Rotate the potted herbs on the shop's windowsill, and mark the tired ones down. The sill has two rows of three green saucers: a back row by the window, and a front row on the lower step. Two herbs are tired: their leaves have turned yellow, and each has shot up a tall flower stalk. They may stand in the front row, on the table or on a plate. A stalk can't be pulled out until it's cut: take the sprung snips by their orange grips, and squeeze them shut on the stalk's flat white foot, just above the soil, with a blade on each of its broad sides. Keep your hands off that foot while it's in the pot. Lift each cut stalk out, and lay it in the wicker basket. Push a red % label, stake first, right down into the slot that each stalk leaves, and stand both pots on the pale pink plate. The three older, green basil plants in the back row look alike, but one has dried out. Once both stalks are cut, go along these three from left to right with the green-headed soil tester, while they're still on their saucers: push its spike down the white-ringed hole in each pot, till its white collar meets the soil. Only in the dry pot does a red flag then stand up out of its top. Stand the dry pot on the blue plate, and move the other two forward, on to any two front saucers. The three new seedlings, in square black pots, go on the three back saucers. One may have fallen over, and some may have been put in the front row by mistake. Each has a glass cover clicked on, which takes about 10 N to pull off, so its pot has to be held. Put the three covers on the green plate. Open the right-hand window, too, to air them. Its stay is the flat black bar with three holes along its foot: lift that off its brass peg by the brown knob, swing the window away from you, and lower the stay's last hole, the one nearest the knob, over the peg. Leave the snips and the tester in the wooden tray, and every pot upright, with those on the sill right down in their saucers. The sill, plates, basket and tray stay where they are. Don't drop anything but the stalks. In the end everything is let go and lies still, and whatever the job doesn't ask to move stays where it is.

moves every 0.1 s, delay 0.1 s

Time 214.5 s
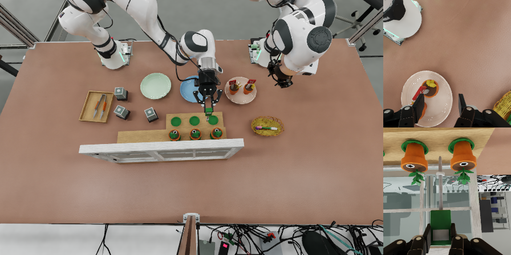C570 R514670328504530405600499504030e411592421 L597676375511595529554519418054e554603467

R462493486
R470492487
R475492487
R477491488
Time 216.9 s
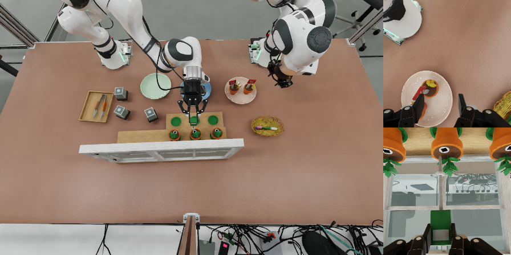C570 R498669315503532405600501503030e402586419 L597676375511595529554519418054e554603467

R502502497
R504504498
R506507499
R506508499
R506509498
R505508497
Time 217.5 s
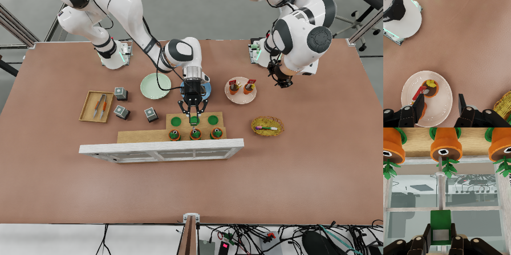C570 R498670315503532405600501504030e403586418 L597676375511595529554519418054e554603467

R505506497
R505503497
R505502497
R505501497
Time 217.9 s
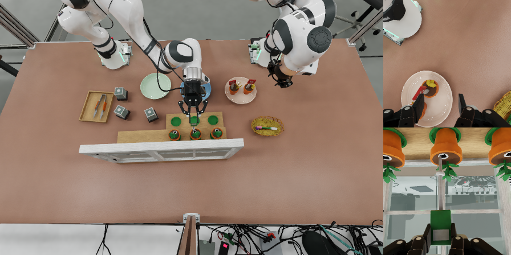C570 R498671316503532405600501504030e403587418 L597676375511595529554519418054e554603467

R505501497
R504501497
R503500498
R502500499
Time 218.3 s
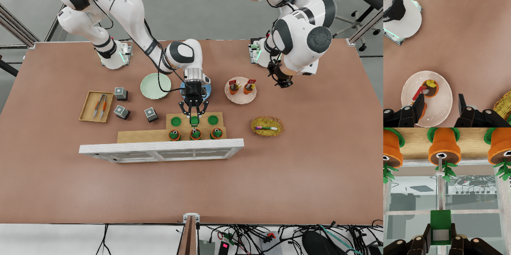C570 R499672315503532405600500503030e404587417 L597676375511595529554519418054e554603467

hold
R501499502
R500500501
R499502501
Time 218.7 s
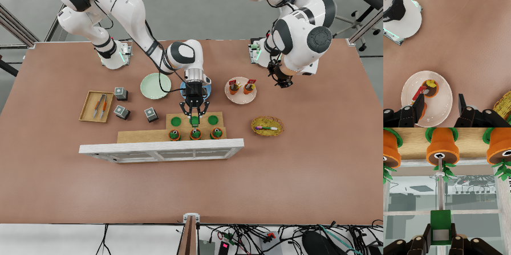C570 R500672315503532405600500503030e404588417 L597676375512595529554519418054e554603467

R498504500
R498505500
R498507499
R498509499
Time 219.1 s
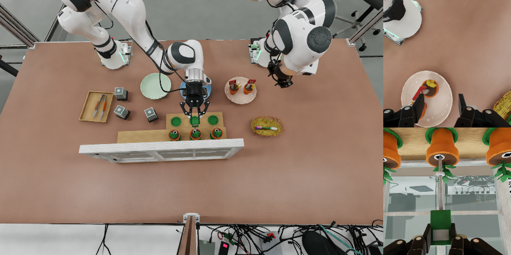C570 R500673315503532405600501503030e405588417 L597676375512595529554519418054e554603467

R498509499
R498510499
R499510499
R499510499
